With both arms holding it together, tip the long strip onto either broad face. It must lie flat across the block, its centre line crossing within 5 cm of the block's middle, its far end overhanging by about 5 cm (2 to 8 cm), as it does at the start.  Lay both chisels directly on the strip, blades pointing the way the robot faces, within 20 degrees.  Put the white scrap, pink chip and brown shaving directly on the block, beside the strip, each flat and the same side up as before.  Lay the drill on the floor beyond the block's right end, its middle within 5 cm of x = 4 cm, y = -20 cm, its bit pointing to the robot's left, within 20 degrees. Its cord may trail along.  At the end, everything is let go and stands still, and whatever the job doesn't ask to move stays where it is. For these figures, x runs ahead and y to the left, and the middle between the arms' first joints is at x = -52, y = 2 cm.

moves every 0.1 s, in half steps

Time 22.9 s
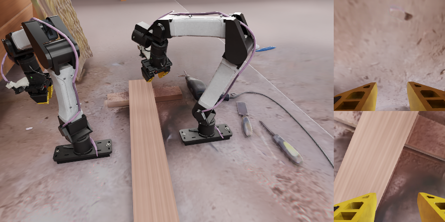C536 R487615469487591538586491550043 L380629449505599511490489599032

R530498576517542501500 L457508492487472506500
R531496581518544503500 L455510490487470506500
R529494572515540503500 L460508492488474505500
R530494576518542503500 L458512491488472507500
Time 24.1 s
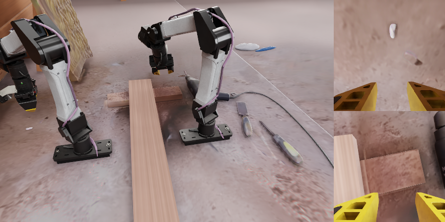C536 R496623500513587548599487497039 L365636443498600499460500592032

R530478582523544502500 L443546488
R532478585523548502500 L441550489
R529472578523542502500 L450544490
R533476580523544502500 L462532492
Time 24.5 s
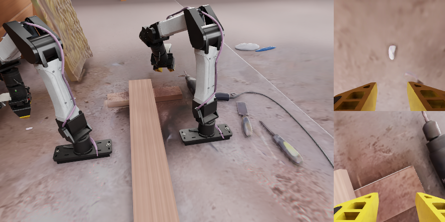C536 R499626511521585548597488478039 L358642442498600499460500592032

R536476580521548500500 L479516497
R532474572521542500500 L487510497
R536480577522546498500 L491510495
R539484574520548496500 L492510494
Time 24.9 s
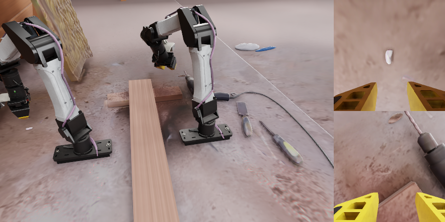C536 R501628522529583548591491460039 L357643442496600500461499592032

R534480565519542497500 L493510495
R537490566517546496500 L493510495
R538494564517550496500 L495506497
R535488557516544494500 L494500500
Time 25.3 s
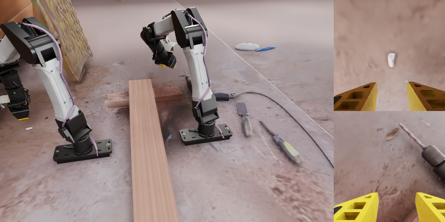C536 R503631534537581546582495443039 L357644441497600497461501592032

R536500556515546493500 L496496501
R538504554515550493500 L497496503
R533496545513542494500
R533506543512544493500
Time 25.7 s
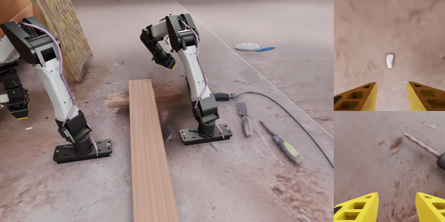C536 R504637543544580542570498428039 L356644442496600498461501592032

R535504533511544491500
R531504540514544491500
R532498520509532489500
R535494510505530488500
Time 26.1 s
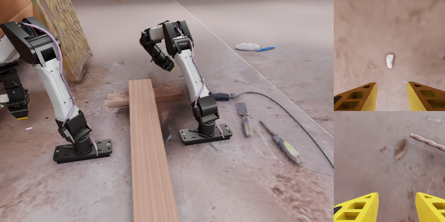C536 R504642550550579537558502418039 L356644442496600498461501592032

R532488510505526488500
R528486518508526491500
R532490510504522489500
R534490503503520487500
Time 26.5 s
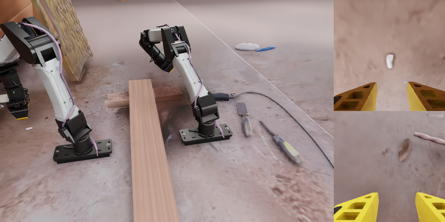C536 R504645553552578534550504414039 L356644442496600498461501592032

R532486504503518487500
R531484503503518487500
R529484504503518487500
R531484500503516487500
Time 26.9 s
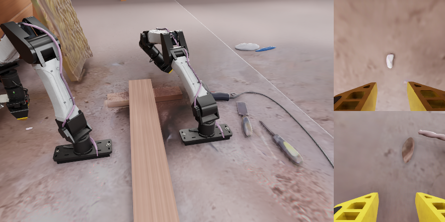C536 R503647556553578532545506411039 L356644442496600498461501592032

R533482493501512486500
R534478490500510484500
R532474491501508486500
R530474493501508486500
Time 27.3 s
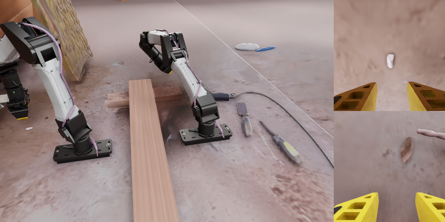C536 R504647555555578531543505410039 L356644441497600498461501592032

R530474493501506486500
R529474494501506486500
R526476497501504489500
R517480499502504493500
